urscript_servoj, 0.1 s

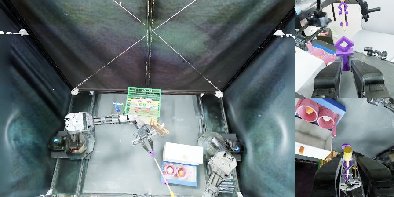R joints 52 27 -47 -25 117 -74, -293 -137 289, 37 19 -91, -46 89 0, 13. L joints 15 16 8 -83 71 112, -78 -30 236, -85 -46 -24, -47 88 -3, 8. Camera -216 10 1234, 44 -1 -90, 1 -100 2
servoj([0.9154, 0.4773, -0.8127, -0.4415, 2.0497, -1.2877]) # right
rq_move(200) # right
servoj([0.2667, 0.2802, 0.1343, -1.4410, 1.2417, 1.9603]) # left
rq_move(223) # left

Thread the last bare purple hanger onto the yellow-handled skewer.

rq_move(255) # right
servoj([0.2585, 0.2809, 0.1262, -1.4418, 1.2433, 1.9573]) # left
rq_move(255) # left
